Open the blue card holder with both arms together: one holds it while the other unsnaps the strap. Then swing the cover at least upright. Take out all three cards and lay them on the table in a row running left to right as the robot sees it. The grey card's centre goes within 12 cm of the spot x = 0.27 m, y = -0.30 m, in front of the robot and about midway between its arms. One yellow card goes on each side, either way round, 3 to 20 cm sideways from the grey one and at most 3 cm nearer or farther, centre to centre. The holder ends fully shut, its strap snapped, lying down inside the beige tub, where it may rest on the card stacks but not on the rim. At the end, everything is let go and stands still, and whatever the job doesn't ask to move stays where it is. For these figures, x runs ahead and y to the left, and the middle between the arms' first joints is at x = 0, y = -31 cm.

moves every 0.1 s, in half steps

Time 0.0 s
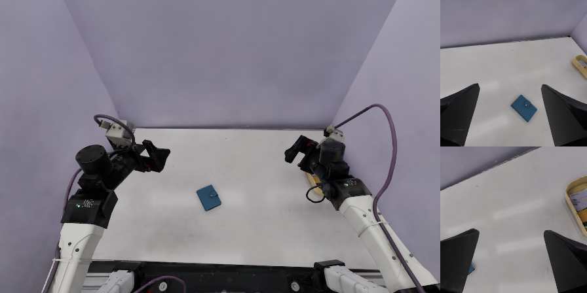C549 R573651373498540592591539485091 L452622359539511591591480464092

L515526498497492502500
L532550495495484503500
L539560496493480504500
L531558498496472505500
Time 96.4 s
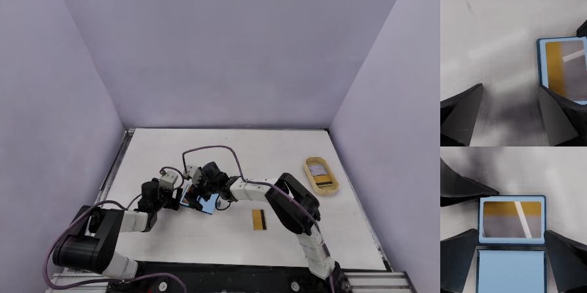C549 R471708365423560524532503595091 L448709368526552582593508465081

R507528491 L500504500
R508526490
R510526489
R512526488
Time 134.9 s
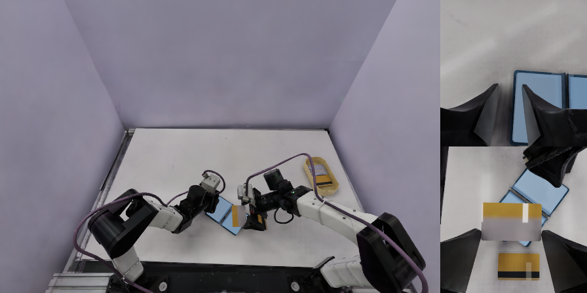C549 R521693335419559500499499600085 L495709363550548572584494446036

R546492508 L517446520519500484513
R543488502502494503500 L526444505514502489520
R540484502500492504500 L541444487510508489512
R525484499500490504500 L552446474508512493518
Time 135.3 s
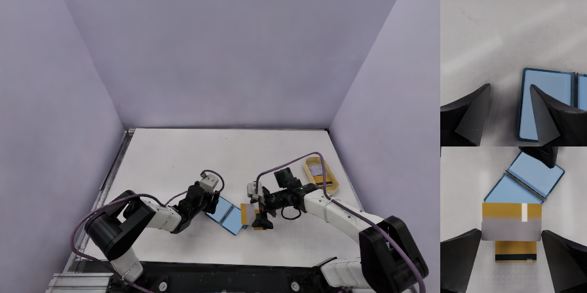C549 R531694337420560501502500600085 L491709363544550574587499450061

R508482498501490506500 L563448465507516491511
R493480500503490505500 L567448472506516487508
R489480502503494505500 L567450477507516484512
R489478504503494505500 L567452479506516483511
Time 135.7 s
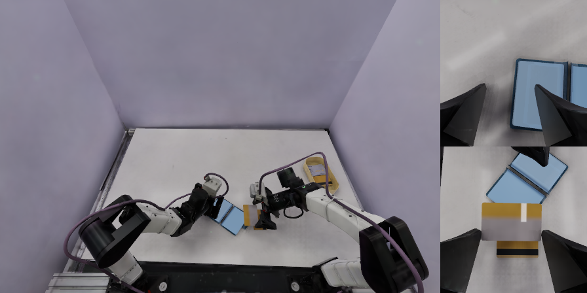C549 R532694337420560500500500600085 L492709359542553574586503449076

R490478506504496507500 L569454480505516481508
R490482506503496505500 L573454478505518481500
R494490501 L570454484504518479500
R496496500 L570460484502518480511
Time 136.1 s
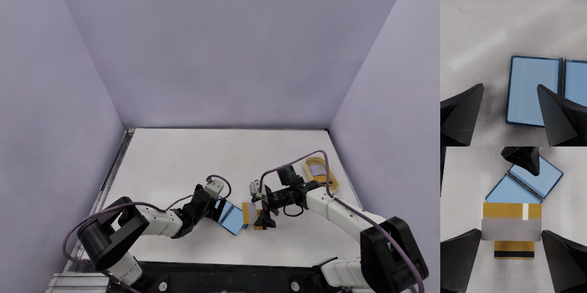C549 R531692337419558500498499600085 L493708357541554573585505448081

L570466484500518481511
L570470482499520482508
L572472481499520482500
L569472483499520482500
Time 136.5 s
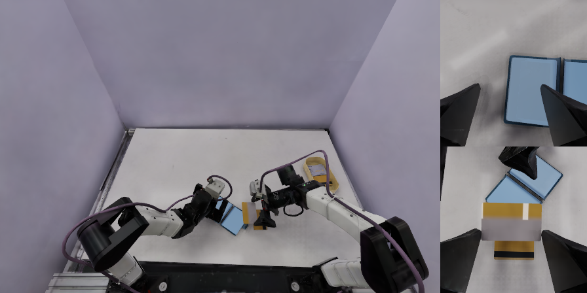C549 R531691337419558499498499600085 L494708356541554573585506448090

L567472484498520480500
L565472485498518480500
L565472485499518479500
L566472486499518479500
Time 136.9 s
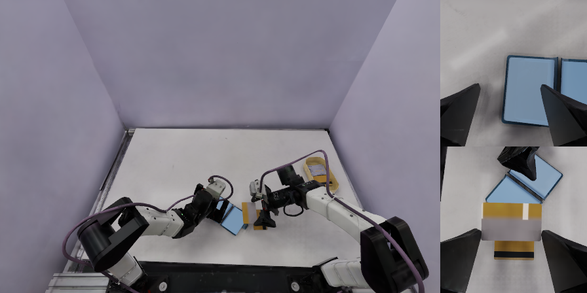C549 R531691337419558499498499600085 L495708355542555572584506447090

L560472488499518479500
L548476495499514482500
L534474503503508485500
L525474511505504485500
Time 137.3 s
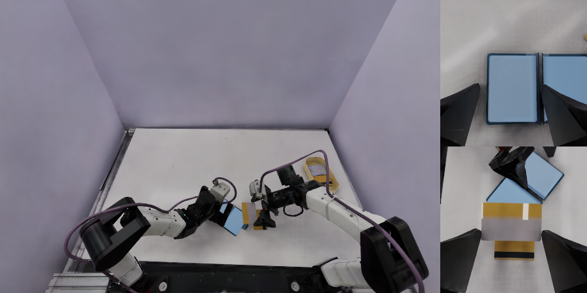C549 R531691337419558499498499600085 L500710351549558566580501440090

L519468517509498488500
L514462524513496487500
L511462526513494487500
L510464524513494490500
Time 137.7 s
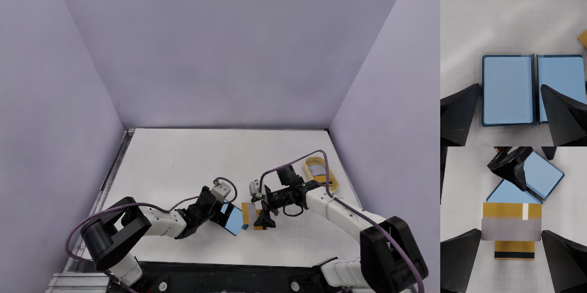C549 R531692337419558499498499600085 L502709352551556565579499439090

L507472519509496492500
L504478514507496496500
L498486508505496497500
L495494503
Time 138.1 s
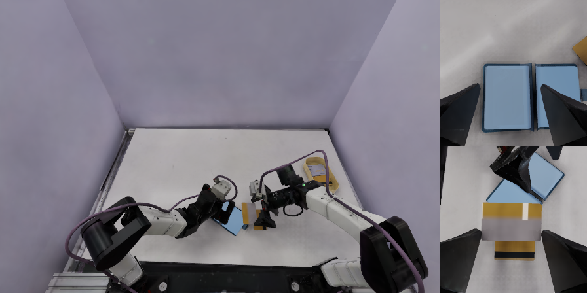C549 R531692337419558499498499600085 L503706353552552567580498440090

L494496501
L495498499
L496502498
L495506496
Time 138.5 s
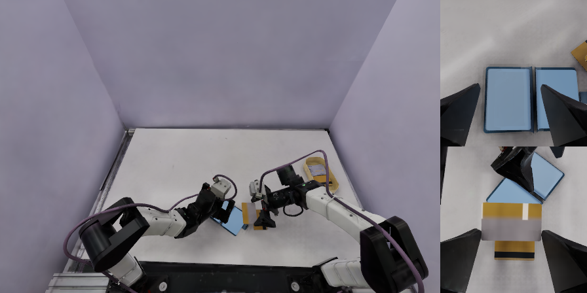C549 R531692337419558499498499600085 L503704354552550569580498440090

L495510496
L495510496
L497510495
L497510495
L495510496
L491510501
L486508504
L488514503
L489520502
L492526498
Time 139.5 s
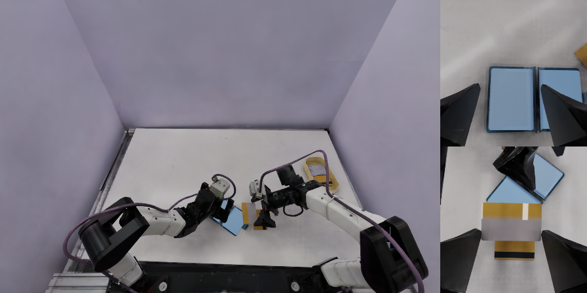C549 R531692337419558499498499600085 L502705355551550569581498441090

L495530499
L495530499
L495530499
L497528499
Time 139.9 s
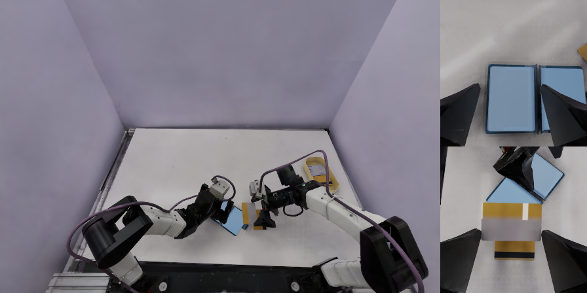C549 R531692337419558499498499600085 L502707355551551569581498441090

L497526499
L497528499
L495526499
L495524499
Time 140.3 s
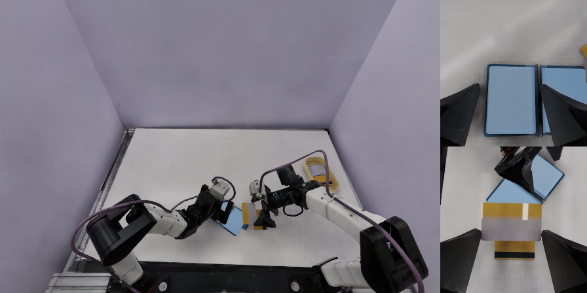C549 R531692337419558499498499600085 L502708355551550569581498441090

L495520499
L496518498
L496516498
L495518499
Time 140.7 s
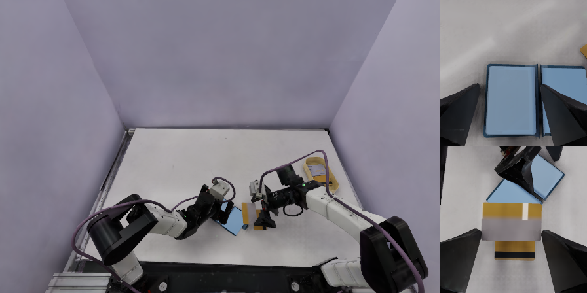C549 R531692337419558499498499600085 L502709355551550570581498441090

L495518499
L495516499
L498510497
L501504497
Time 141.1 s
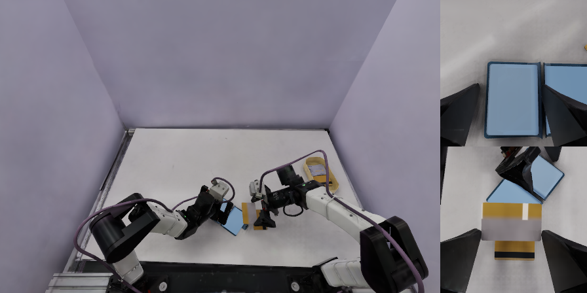C549 R531692337419558499498499600085 L501710355551551569581498442090

L501504497
hold
L499504498
L499504498
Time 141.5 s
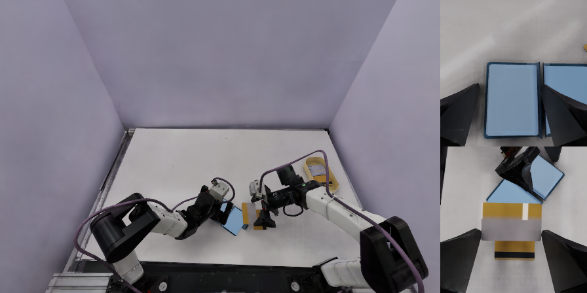C549 R531692337419558499498499600085 L502710355552551569581498441090

L499504498
L499504498
L499504498
L499504498
L499504498
L496502498499502503487
L496502498499500503487
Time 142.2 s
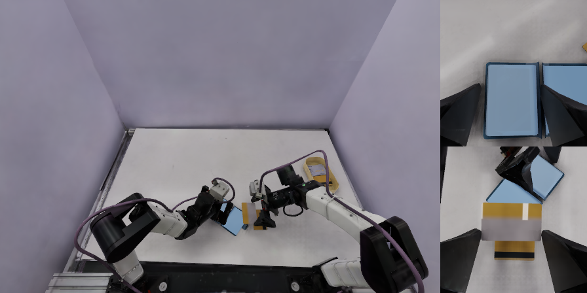C549 R531692337419558499498499600085 L502710355553551568580498440083

L481502507499496503490
L462502515499488503500
L464502514499488503500
L457502518499484503500
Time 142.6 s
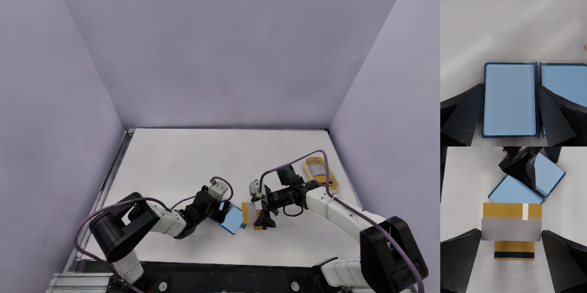C549 R531692337419558499498499600085 L501710355553551568580497440078

L455502517500484504500
L450502518499482505500
L457502514499484505500
L461502509499486505500
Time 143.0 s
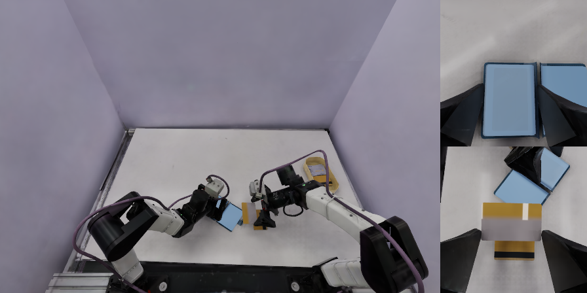C549 R531692337419558499498499600085 L497710358551550570582497443078

L463502508499486505500
L459502510499484505500
L458502511499484505500
L458502511499484505500
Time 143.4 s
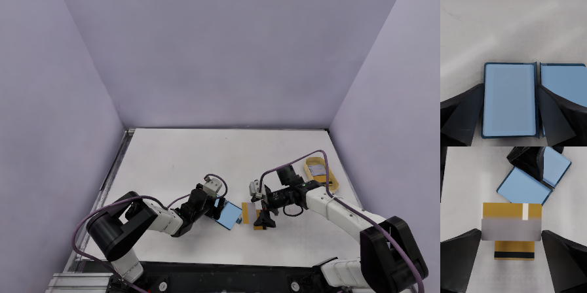C549 R531692337419558499498499600085 L495710359549550571583497445078

L461502509499484505500
L466502506499486505500
L472502503499488505500
L472502503499488505500
L472502503499488505500
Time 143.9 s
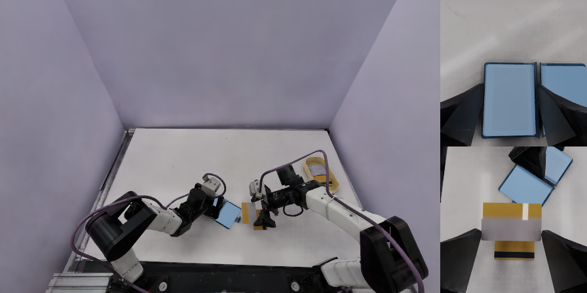C549 R531692337419558499498499600085 L494710360548550572584497446078

L473502502499488505500
L476502503499488505500
L482502501498492504500
L489502502498496504500
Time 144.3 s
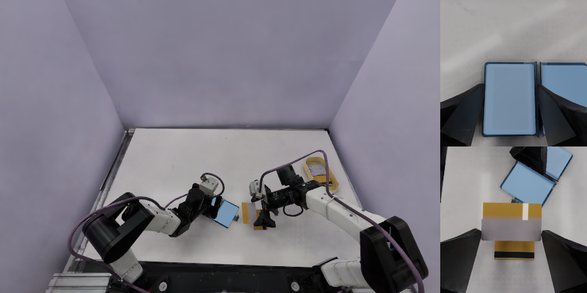C549 R531692337419558499498499600085 L491710360544551574587498450078

L496502500
hold
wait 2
L483502507500494500500
L466502518500488500500
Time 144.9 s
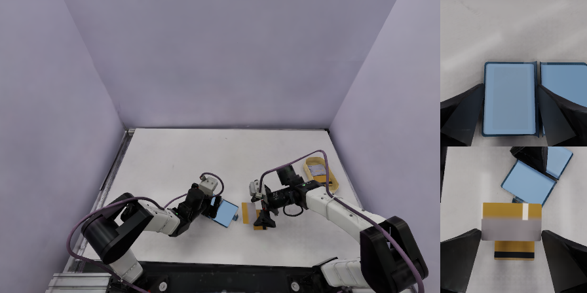C549 R531692337419558499498499600085 L490710360543552574587498451078

L448502526500484500500
L437502530500480500500
L437502530501482502500
L438502529501482502500
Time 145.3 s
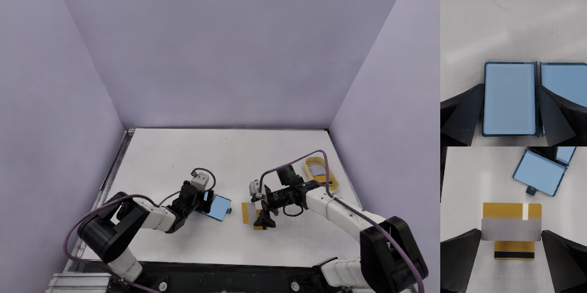C549 R531692337419558499498499600085 L481710365535552578592497461078

L438500529501484502500
L444500526501486502500
L456500519501490502500
L465500516502492503500
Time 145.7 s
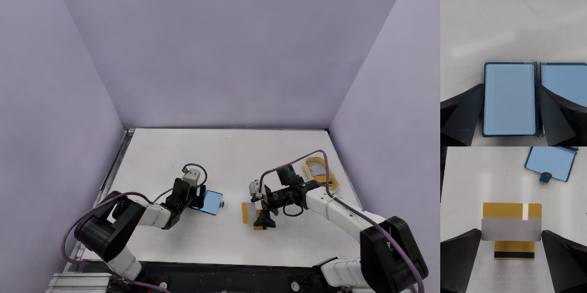C549 R531692337419558499498499600085 L473710369528552581595497469078

L473500514504494502500
L473500514503494501500
L473500514503492501500
L483500510
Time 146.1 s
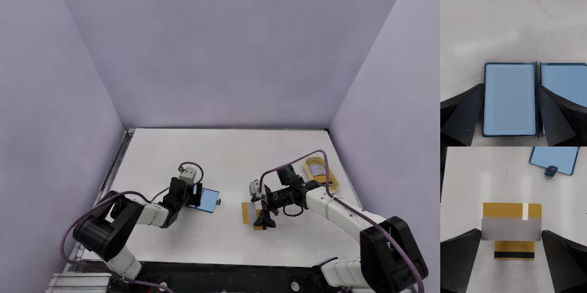C549 R531692337419558499498499600085 L469710371524552582596497474078

L486500508503496501500
L486500511503494501500
L482500513503492501500
L480500514503490501500
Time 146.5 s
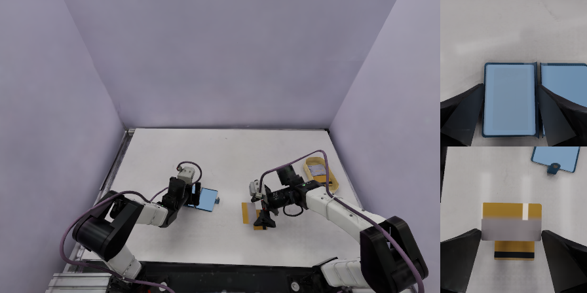C549 R531692337419558499498499600085 L467710372521552582597497476078

L486500511503492501500
L490500511
L490500511
L492500510
L492500510
L492500510
L492500510
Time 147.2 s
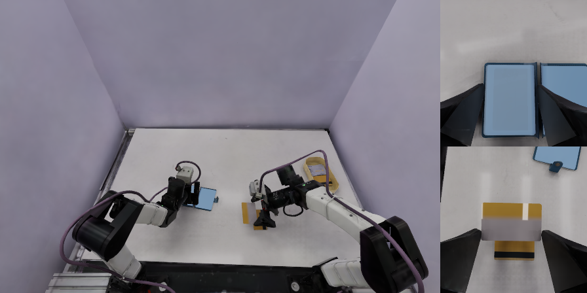C549 R531692337419558499498499600085 L466710372519552583598498479078

L497500506
L501500506
L502500503
L504502502
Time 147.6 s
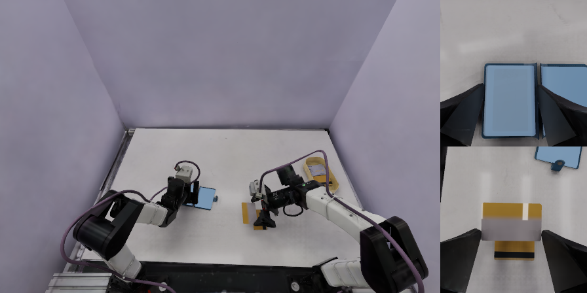C549 R531692337419558499498499600085 L465710373518552584598498480078

L504502502
L505500501
L504502500
L504500500
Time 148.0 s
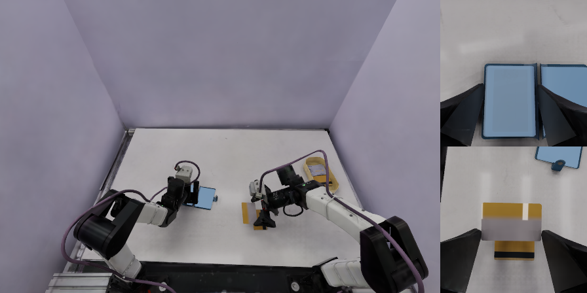C549 R531692337419558499498499600085 L465710373518551584598498480078

L504500500
L504500500
L504500500
R478504502 L500500500
R455506503 L497500499500500500500
R434514506497502499500 L498492504503500498506
R426518513497506499500 L499486510505500497506
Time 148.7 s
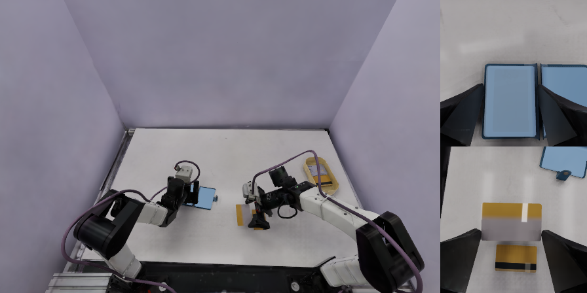C549 R524693336419559496495500600085 L465710373517551584598498481081

R426524520498510501500 L501474513511500496507
R425524526501510502500 L507462517515502494500
R432532526503510501500 L508452518518502492500
R439538527503510501500 L511440519522502490500
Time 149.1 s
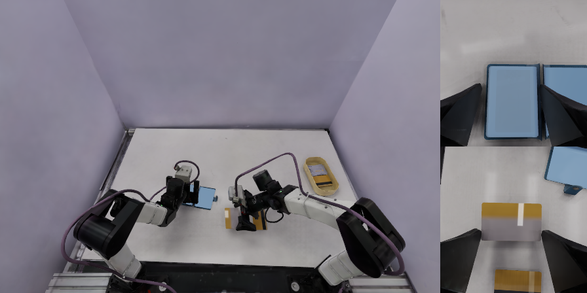C549 R513700336420560495496504600085 L464710374517551584598499481086

R458538527504510502500 L510438517522500490500
R471534526505510504500 L512434516519500489500
R485520523506508506500 L510432506518502487500
R494514513505506504500 L510434497514502485500
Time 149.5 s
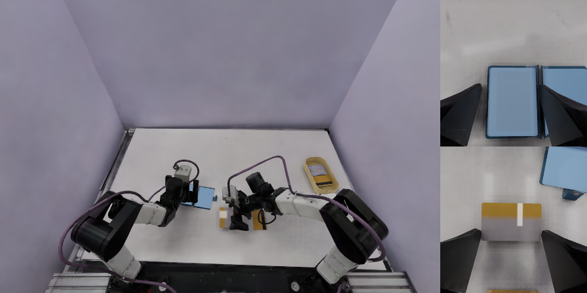C549 R509705339420559498500503600085 L463708374516549585598499482086

R499520503 L507438489511502484500
R503528498 L506448478507504484500
R506536494 L505460469502504483505
R506536494 L505468462499504482505
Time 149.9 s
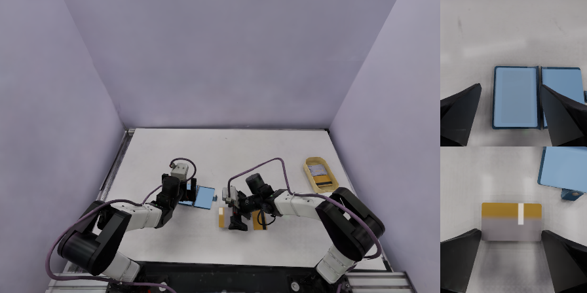C549 R508707340419559499500502600085 L461702372516548586598499483088

R505532497 L506474459498504480500
R505528497 L510478457498506480500
R505526497 L510484457498506480500
R506522494 L513488462499506479500
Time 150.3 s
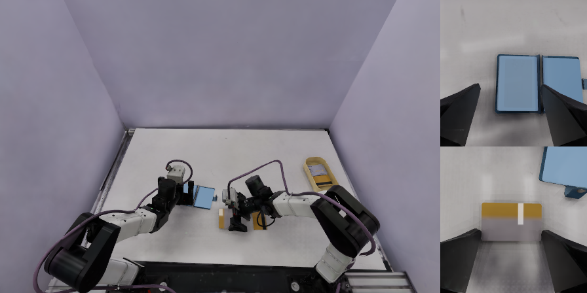C549 R508710340419559499500502600085 L460702367516551585599497483090

R506518494 L515488470499506479500
R506514494 L517492478500506481500
R508514493 L519492484502506480500
R508514493 L520494486502506480500
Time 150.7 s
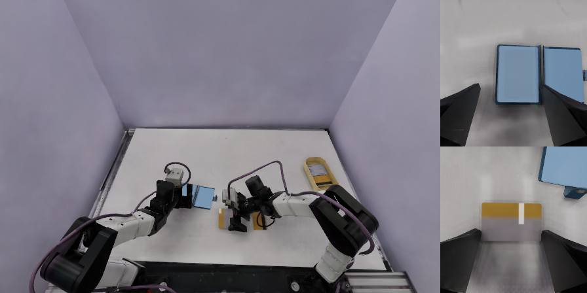C549 R508710340419558499500502600085 L459704364517554583598495483090

R508516493498500497514 L519496489501506478500
R508514493498500497508 L521494492503506477500
R504510495499500498506 L522490494504506479500
R506510494 L525488495505506481500
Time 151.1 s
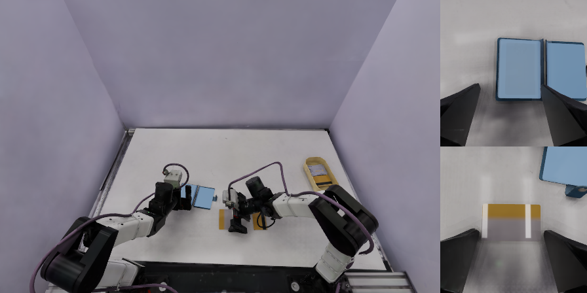C549 R508711340419558500500501600091 L458706362518556581598492483090

R506508494 L525482499508506482500
R506508494 L526480501509504483500
R506508494 L524480502509504483500
R506508494 L523480500509504483500
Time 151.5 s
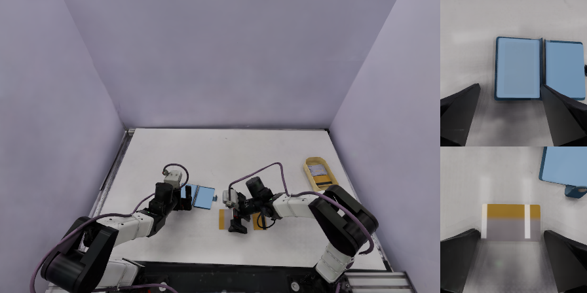C549 R508711340418558500500501600091 L458706362519556581598491483090

R506508494 L522480501510506485500
R506508494 L518478503509504488500
R506508494 L514478508509504492500
R506508494 L509480507507502496500
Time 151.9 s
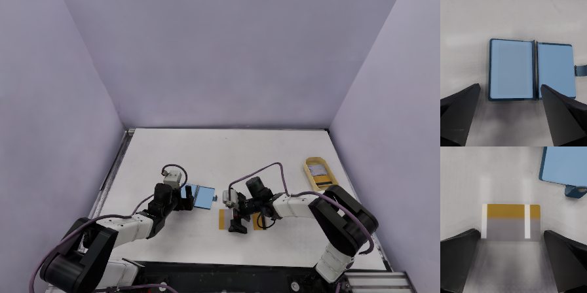C549 R508711340418558500500501600091 L460705362523553582597485482090

R506508494 L503488505
R506506494
R506506494
R504506495
R504506495
R504506495
R504506495
R504506495
R499498503503500501500 L500510500
R494492510506500503500 L500516500
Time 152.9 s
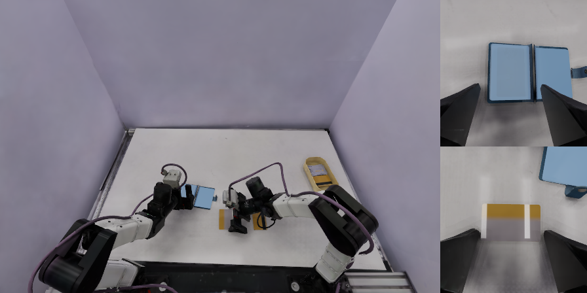C549 R508711340418558500500500600091 L461703363524551583597485481090

R490476515513500506500 L501520502
R488458519518500510500 L501522502
R488442519520500514500 L502520499
R487424522524500516500 L502518499
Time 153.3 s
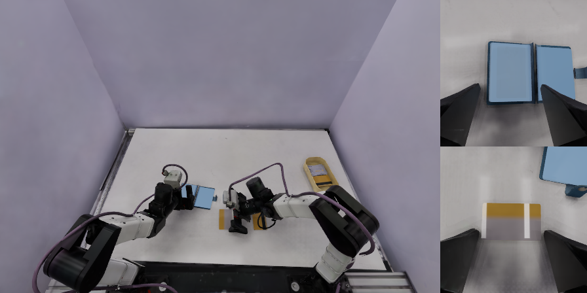C549 R509711340418558501501500600091 L461705363524551582597485481090

R479400536520504514483 L502514496
R469378553517506513483 L501516495
R465376558516508511488 L500514493
R454384580513510511482 L498514492
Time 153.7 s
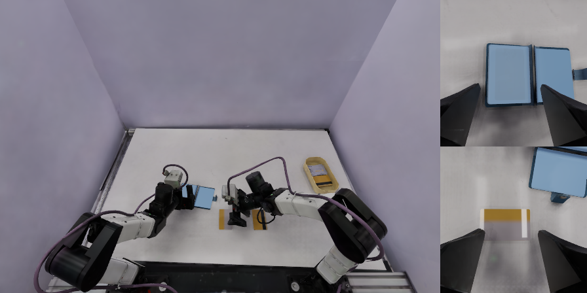C549 R508704342419558503502498600075 L462705364525550583597484481090

R452400588511512510482 L498516492
R451414594507512508487 L498516492
R450442601504512507481 L498514492
R452464600501512506482 L498508497
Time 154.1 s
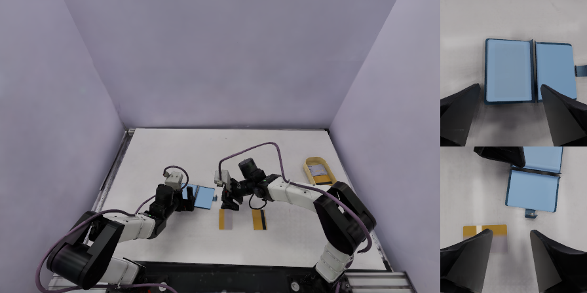C549 R501697354420559506506498600046 L462707362525552582597485480090

R449472602501512506487
R451480598504514507481
R453480590508514509482
R458480578509514511488
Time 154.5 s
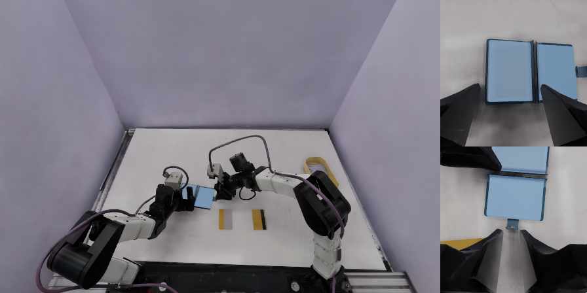C549 R496704363422563506511504599023 L461707363524551583597485481090

R460474570509512511500
R463458564513508513500
R464452561516508516485
R466452553516508516485
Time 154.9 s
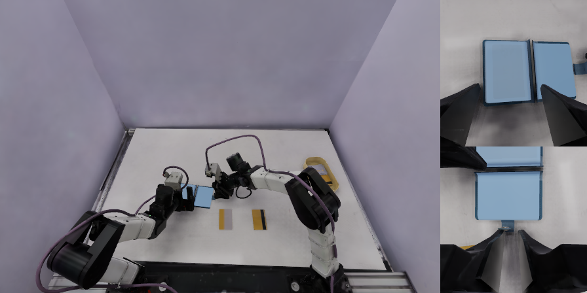C549 R494708366424565507515507599012 L461707363524551583597485481090

R465456551516508516490
R464458554516508516500
R463454555517508518500
R461448556519506517500
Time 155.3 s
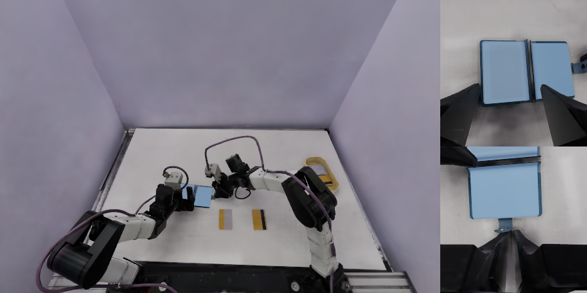C549 R495711367425566508518508598005 L461707363524551583597485481090

R460454551519506517500
R461454548518504515500
R465454544518504515500
R466454541516502516500
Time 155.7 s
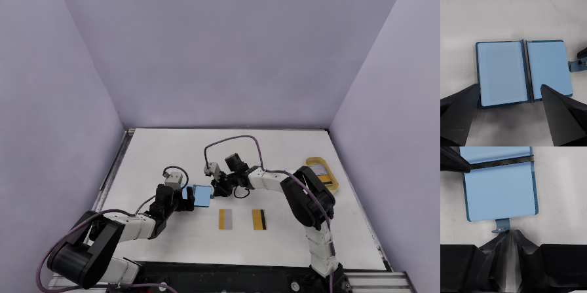C549 R493711369425565510520508598005 L461707363524551583597485481090

R468454537516502516500
R468454537515502514500
R470454536515502514500
R471456533515500514500
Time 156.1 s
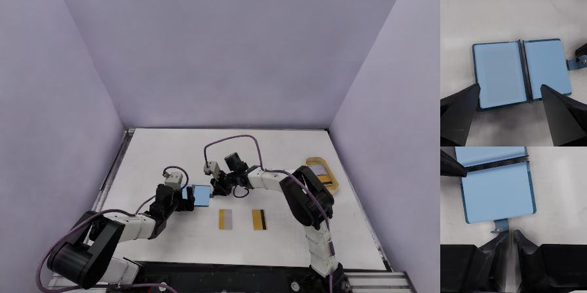C549 R492711370424564512520507598005 L461707363524551583597485481090

R476458526514500512500
R482466517511500510500
R489476509507498508500
R495484503
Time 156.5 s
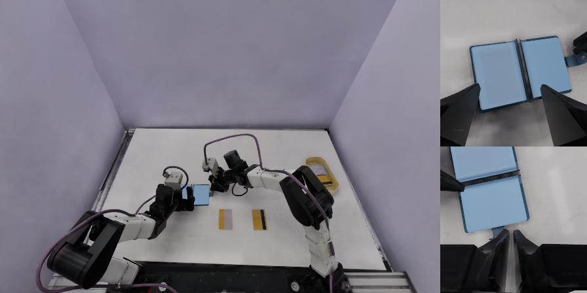C549 R490707374422560515521502598005 L461707363524551583597485481090

R499490498
R501492497
R501494497
R501494497
R501494497
R501494497
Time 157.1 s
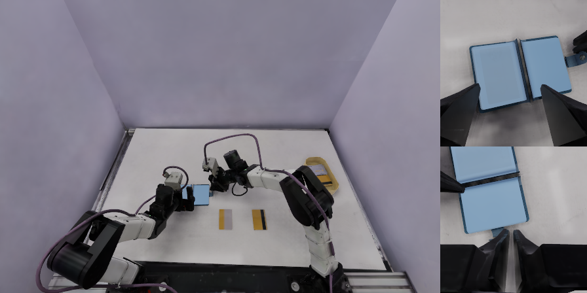C549 R489707374421560515520502598005 L461707363524551583597485481090

R501494497
R502494499
R502494499
R502496499
R503496501
R503496501
R503496501
